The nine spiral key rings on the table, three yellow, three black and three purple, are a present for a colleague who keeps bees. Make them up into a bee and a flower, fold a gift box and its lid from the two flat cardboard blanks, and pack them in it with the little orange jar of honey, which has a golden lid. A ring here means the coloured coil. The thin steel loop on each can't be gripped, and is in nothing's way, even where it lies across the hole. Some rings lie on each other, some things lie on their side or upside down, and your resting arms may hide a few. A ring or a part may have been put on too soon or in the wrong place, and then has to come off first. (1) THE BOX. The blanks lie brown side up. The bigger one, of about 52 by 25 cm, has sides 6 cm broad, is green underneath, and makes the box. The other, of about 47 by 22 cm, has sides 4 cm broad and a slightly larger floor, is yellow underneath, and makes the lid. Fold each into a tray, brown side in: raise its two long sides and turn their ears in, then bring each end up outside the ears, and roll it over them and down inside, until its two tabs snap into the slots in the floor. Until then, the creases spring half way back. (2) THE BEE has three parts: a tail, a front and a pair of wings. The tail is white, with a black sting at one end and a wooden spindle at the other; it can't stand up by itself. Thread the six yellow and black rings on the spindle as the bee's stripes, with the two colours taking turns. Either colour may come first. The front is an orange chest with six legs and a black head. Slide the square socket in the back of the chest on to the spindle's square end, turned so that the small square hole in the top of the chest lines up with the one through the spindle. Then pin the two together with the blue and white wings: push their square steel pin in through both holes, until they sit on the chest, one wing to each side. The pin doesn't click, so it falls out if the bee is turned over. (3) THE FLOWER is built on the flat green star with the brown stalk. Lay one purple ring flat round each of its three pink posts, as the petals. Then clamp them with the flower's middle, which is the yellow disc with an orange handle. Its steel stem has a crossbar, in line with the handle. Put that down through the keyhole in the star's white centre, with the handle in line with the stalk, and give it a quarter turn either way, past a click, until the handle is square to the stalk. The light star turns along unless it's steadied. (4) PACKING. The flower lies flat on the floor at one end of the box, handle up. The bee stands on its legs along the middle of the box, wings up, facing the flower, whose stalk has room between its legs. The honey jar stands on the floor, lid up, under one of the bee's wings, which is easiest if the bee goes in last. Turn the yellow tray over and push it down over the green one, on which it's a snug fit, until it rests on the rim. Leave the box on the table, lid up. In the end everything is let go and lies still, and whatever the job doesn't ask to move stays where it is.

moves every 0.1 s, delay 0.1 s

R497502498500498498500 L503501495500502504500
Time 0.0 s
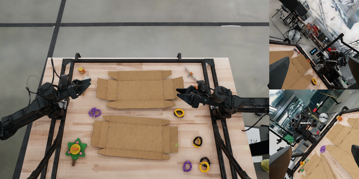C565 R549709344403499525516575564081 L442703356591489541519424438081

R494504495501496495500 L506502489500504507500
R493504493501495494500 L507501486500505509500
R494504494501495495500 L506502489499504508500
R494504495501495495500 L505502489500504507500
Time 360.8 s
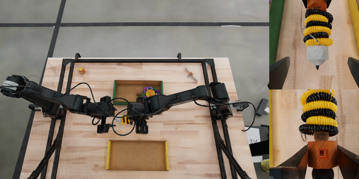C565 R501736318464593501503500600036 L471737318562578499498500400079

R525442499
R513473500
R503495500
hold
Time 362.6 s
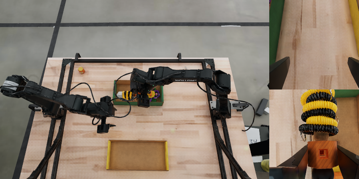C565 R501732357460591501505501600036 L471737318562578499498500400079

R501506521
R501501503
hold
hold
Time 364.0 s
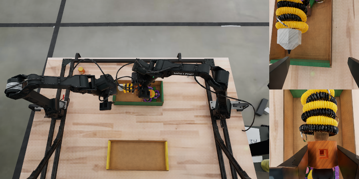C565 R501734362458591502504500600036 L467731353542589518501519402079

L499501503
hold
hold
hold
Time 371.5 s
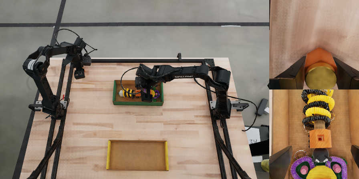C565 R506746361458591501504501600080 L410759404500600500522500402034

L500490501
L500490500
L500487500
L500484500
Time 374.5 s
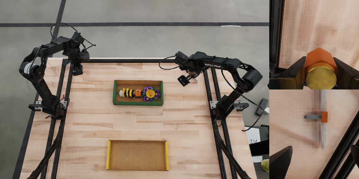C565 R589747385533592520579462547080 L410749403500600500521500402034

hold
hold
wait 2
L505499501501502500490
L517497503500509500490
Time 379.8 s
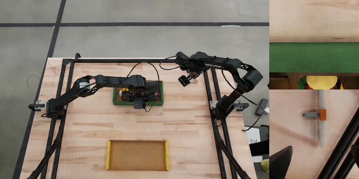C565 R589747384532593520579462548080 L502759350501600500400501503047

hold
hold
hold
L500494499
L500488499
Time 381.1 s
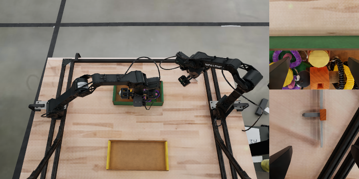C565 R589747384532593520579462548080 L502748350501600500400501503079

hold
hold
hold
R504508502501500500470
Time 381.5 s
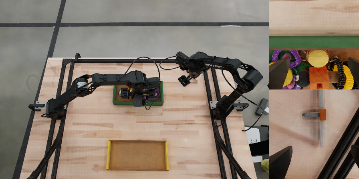C565 R589747384532593520579462548080 L501748350501600500400501503079

R508515505501499500470
R509520506501498499460
R509520506501498499466
R507517504501499499476
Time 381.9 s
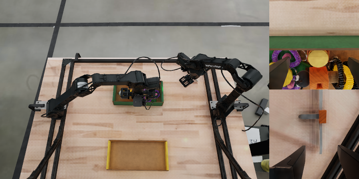C565 R592754386532592522578461549027 L501748350501600500400501503079

R505513503500499500492
R504511503
R504512503
R502508501500500499481
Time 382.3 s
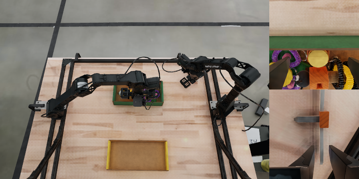C565 R594759388532592522578461549019 L501748350501600500400501503079

R501503500500500499481
R501500500500500500491
hold
hold
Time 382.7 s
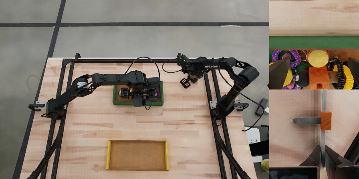C565 R595760388533592522578461549004 L501748350501600500400501503079

hold
R499494500
R500488500
R499482501
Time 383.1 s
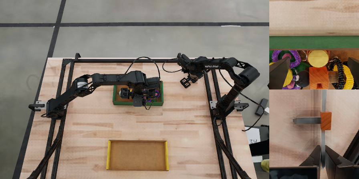C565 R594757388533592522578461549004 L501748350501600500400501503079

R500481500
R500487501
R500495500
hold
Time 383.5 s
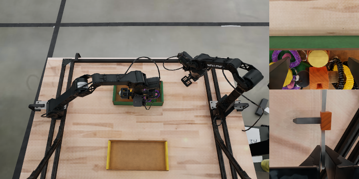C565 R595753388533592522577461550004 L501748350501600500400501503079

hold
L501490500500500497500
L502467499501500490500
L501449500503500485500
L500456500503500487500
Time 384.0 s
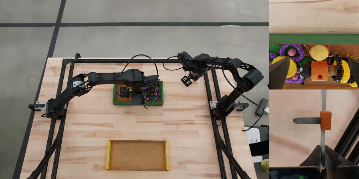C565 R594753388533592522577461550004 L502737350513599501401513503079

L499480500501500494500
L499497500
hold
hold
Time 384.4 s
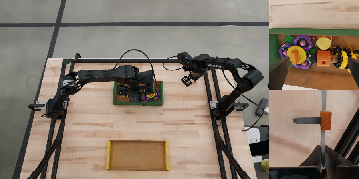C565 R594753388533592522577461550004 L502732350518598502402518503079

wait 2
L501499496500500499500
L502498484501501496500
L502497468501502492500
L500497455501502489500
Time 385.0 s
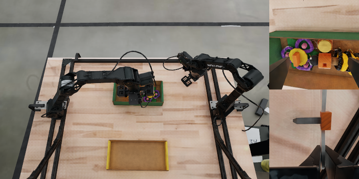C565 R594753388533592522577461550004 L502731344523597503403523505079

L497495447500502487500
L492496444500503486500
L487497446498503486500
L484499453497503488500
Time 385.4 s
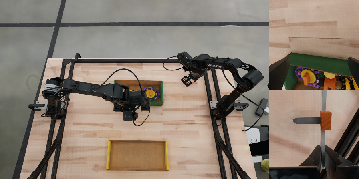C565 R594753388533592522577461550004 L499730322541591501409540509079

L485499465497502491500
L490499478498501494500
L496500492
hold
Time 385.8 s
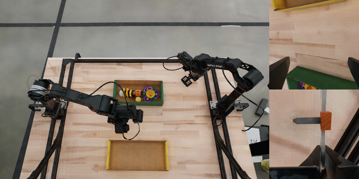C565 R594753388533592522577461550004 L495730312549587497413549509079

hold
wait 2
R492490496502493501497
R485481491504486502497
R480477487506482503497
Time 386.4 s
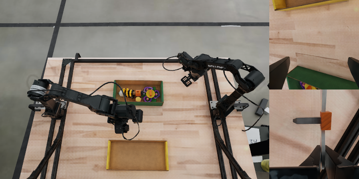C565 R591749386529592527574461555004 L495730313549587498413549509079

R480479486506482503497
R479482486506482503497
R478483486505482503497
R478485484505482503497
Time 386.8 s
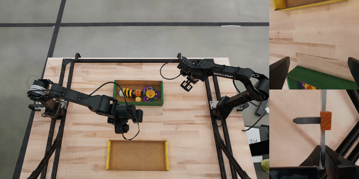C565 R583741380516590540560459569004 L495730313549587498413549509079

R477486484506483504497
R476489483506483503497
R476491483506482503497
R475492482506482503497
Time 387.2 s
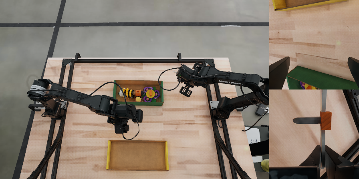C565 R574737373501587549544456578004 L495730313549587498413549509079

R475494482505482503497
R473495482506482503497
R474496482506483503497
R473497481506483503497
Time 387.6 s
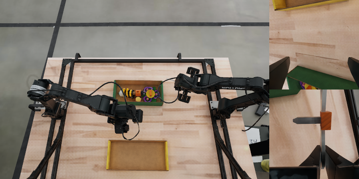C565 R563735366484583554525451583004 L495730313549587498413549509079

R473498481505482503497
R472499481506482504497
R472501480506482503497
R472502480506483503497
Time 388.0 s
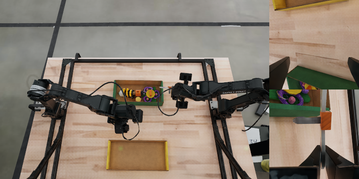C565 R552734358466577554507445583004 L495730313549587498413549509079

R472502480506483503497
R472503480506482503497
R471504480506482503497
R471505480506482503497
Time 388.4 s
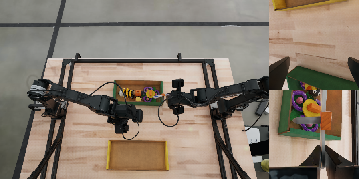C565 R541736350450571549489439578004 L495730313549587498413549509079

R471505480506482503497
R472505480506482503497
R471505480506482503497
R471506480506483503497
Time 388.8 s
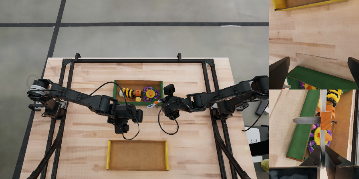C565 R530738342436565540474432569004 L495730313549587498413549509079

R472506480506483503497
R472506480506482504497
R471505481506482504497
R472505481506482503497
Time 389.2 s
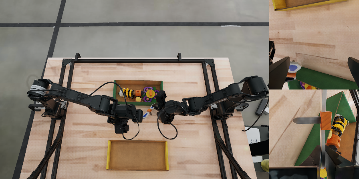C565 R519740334424559528462426555004 L495730313549587498413549509079

R472505482506483503497
R482503489504489502497
R485502490503491502497
R485502490503490502497
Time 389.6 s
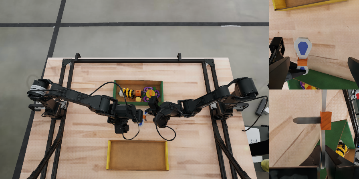C565 R511742329419556518456422544004 L495730313549587498413549509079

R484502490504489502497
R490501494503493501497
R491501495502495501497
R491501495501495501497
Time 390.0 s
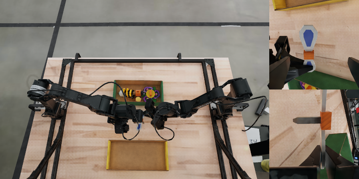C565 R506743326416554510453419535004 L495730313549587498413549509079

R491501495502495501497
R493500496502495501497
R494501497501496501497
R495500498501497501497
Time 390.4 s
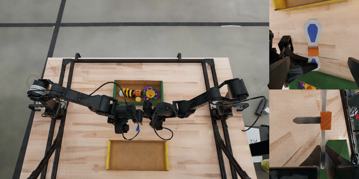C565 R503743324415552505451418530004 L495730313549587498413549509079

R495500497501497501497
R495500497501497501497
R495500498501497501497
R497501499
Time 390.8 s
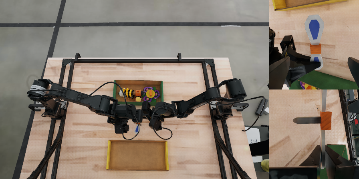C565 R501743322414551502451417527004 L495730313549587498413549509079

hold
hold
hold
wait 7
L502504500500499501481
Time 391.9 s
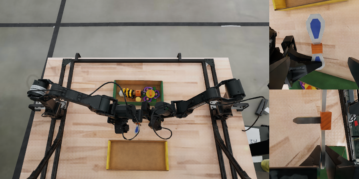C565 R501744322414551502451417527004 L495730313549587498413549509079

L505508498499498501481
L506508499499497501488
L504505500
L504504499500499501480
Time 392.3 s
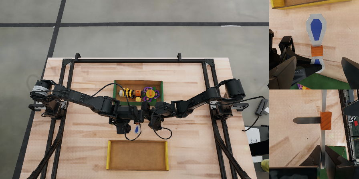C565 R501744322414551502451417527004 L497732312548588498412548506061

L505505499499499501480
L505506500499498501487
L504505500
L503504499
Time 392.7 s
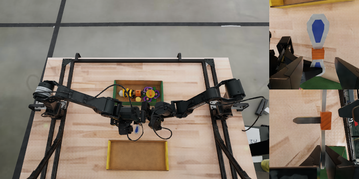C565 R501744322414551502451417527004 L498735312546589499412547504042

L503504499
L503504500
L502505500
L503504499
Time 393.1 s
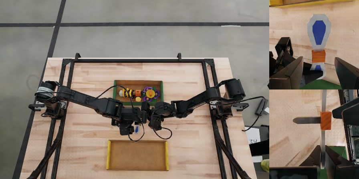C565 R501744322414551502451417527004 L499736312547588499412547504042

L502505500
L502503500
L502504500
L503504500
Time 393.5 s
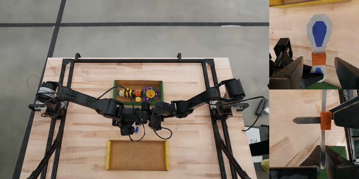C565 R501744322414551502451417527004 L500738312546589499412547504042

L503504500
L502504500
L502504500
L502504500
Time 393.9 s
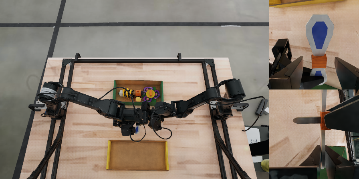C565 R501744322414551502451417527004 L501739312547588499412547504042

L501502500500500501460
L501500500500500501460
L501499501500500500470
L500500500500500500480
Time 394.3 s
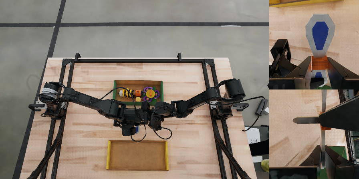C565 R501743322414551502451417527004 L501740312546589499411546504020

L500501500500500500480
L501499500500500499480
hold
hold
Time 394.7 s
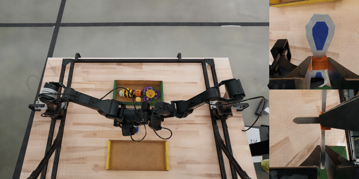C565 R501744323414551502451417527004 L501740312546589499411546504020

hold
hold
R500499500500500500514
R500500500500500500512
R500500500500500500509
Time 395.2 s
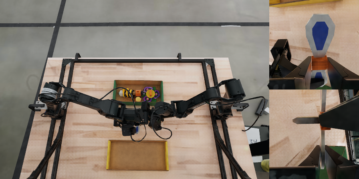C565 R501743322414551502451417527015 L501740312546589499412546504020

hold
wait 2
R508497500
R513492500
R514492499
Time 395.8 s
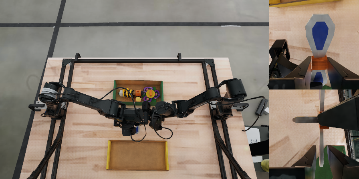C565 R503742323414551502451417527015 L501740312546589499411546504020

R510494499
R508496499500500500540
R508497500500500500540
R506496500500500500540
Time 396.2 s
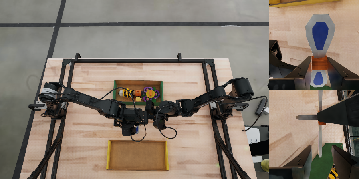C565 R507740322414551501451417527047 L501740312546589499411546504020

R505496500500500500534
R505497499500500500522
R505498500500500500509
R505498500
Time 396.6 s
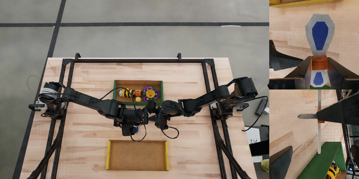C565 R509739322414551501451417527080 L501740312546589499411546504020

R504498500
R502499499
hold
hold
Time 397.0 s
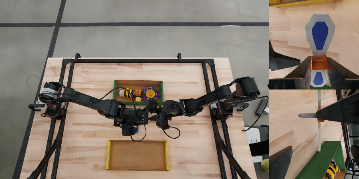C565 R510738322414551501451417526080 L501740312546589499411546504020

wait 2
L491493495500500502490
L473480486500501506490
L468476485501502507490
L481486492501501504490
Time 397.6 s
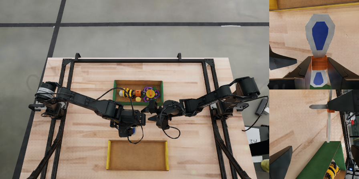C565 R510738322414551501451417526080 L493734308541591498409541506020

L496496499
hold
hold
hold
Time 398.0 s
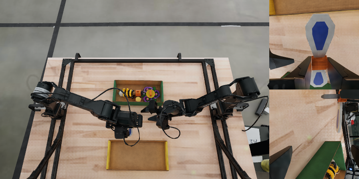C565 R510738322414551501451417527080 L492733307540592499409540506020

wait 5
L505478527503495495490
L507436578511486488490
L502424594514483487490
L497455554509491493490
L497490511
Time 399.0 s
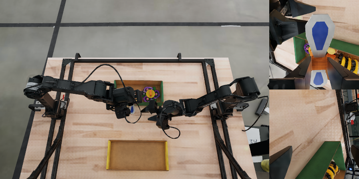C565 R510738322414551501451417527080 L494711335551584519415552497020

L499502497
L500502499
hold
hold
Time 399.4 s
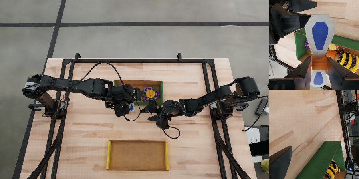C565 R510738322414551501451417527080 L494711334551584518415552498020

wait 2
L502506505501500503490
L505518519503499511490
L508533536506499520490
L507545547506500527490
L502549550504501528490
